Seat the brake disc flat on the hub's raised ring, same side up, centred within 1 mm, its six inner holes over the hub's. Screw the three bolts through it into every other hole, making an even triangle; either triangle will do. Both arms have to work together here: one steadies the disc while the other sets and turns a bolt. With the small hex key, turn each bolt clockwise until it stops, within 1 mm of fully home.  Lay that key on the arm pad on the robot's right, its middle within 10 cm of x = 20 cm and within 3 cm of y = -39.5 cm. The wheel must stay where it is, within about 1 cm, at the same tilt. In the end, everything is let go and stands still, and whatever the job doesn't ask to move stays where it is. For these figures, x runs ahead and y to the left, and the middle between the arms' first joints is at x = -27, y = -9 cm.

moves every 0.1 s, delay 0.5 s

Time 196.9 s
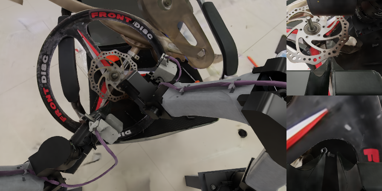C564 R513642325514564576591523465020 L481613302550504587573551456002

R497500499500499501489
R497500499
R498500498
R498500498
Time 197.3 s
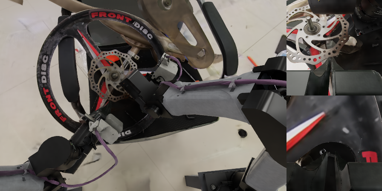C564 R513642326514564575590523464012 L481613302550504587573551456002

R498500498
R498500499
R498500498
R498500499
R498500499
hold
R500500500
hold
R501499500
R500498500
R501491494
R501484489
R505471483
R506459479503501503490
R508453480502497502490
R508453483500494501490
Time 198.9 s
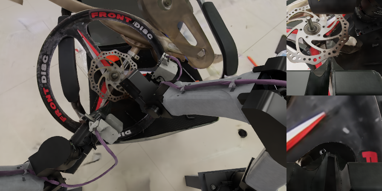C564 R513642326514565575591522464012 L481613302550504587573551456002

R508465490497491498490
R508476495494488495490
R506483498493486493490
R503481501493485494490
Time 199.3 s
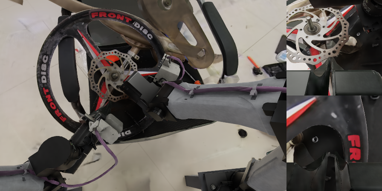C564 R516636317513569571593516467012 L481613302550504587573551456002

R500476505494485495490
R498473507495485496490
R498473508495485497490
R499474507494485497490
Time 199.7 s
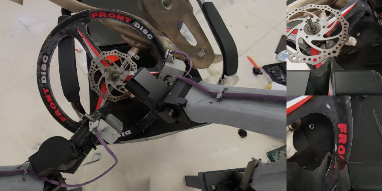C564 R520632311510577563597505478012 L481613302550504587573551456002

R499476507494484497490
R498478507494483497490
R499480507494483497490
R500483507494482497490
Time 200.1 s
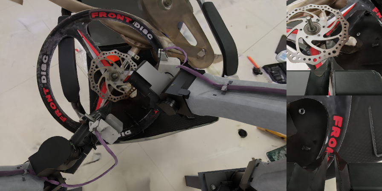C564 R522630308508585553600493495012 L481613302550504587573551456002

R501486507494482498490
R502489506493481498490
R502490506493481499490
R501491506493480500490
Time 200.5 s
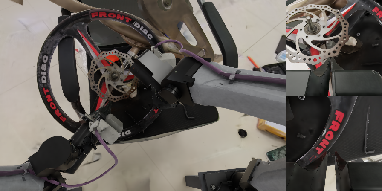C564 R523627306505591542598488514012 L481613302550504587573551456002

R501491506494480502490
R501492506494480503490
R501492506493480503490
R501492507493480503490
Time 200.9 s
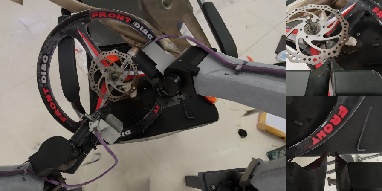C564 R525626304501595531593487535012 L481613302550504587573551456002

R500493507494479504490
R500493507494479505490
R500494506494479506490
R500495507495479508490
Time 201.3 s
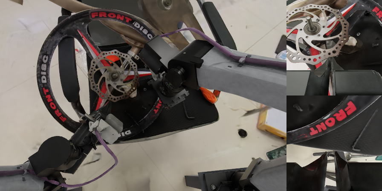C564 R527626302496598518584493554012 L481613302550504587573551456002

R501496507496479509490
R501496507496479510490
R502498506496479510490
R503500505497479511490
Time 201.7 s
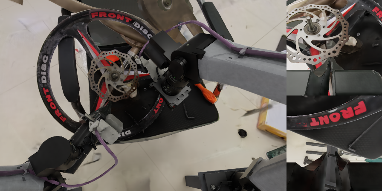C564 R529626302491599506570503571012 L481613302550504587573551456002

R502502505498479513490
R504503503497479514490
R506506500496480514490
R506508499496480514490
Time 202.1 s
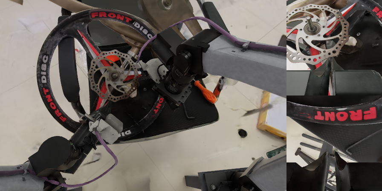C564 R531626301482598494553514583012 L481613302550504587573551456002

R506509497496480514490
R506509496496480514490
R506511497496480515490
R506513498497480515490
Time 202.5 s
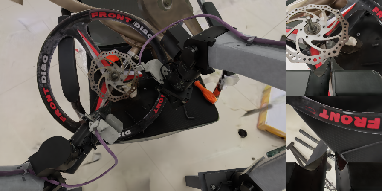C564 R532627303471595486533523591012 L481613302550504587573551456002

R504517501498486512490
R502518502500491508490
R501518502500495505490
R502512502501498502490
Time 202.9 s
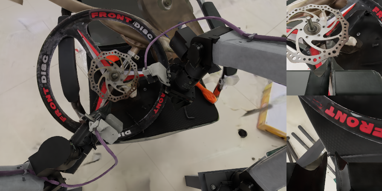C564 R533630302462589474511532594012 L481613302550504587573551456002

R503510503
R503510503
R503511503
R504511502
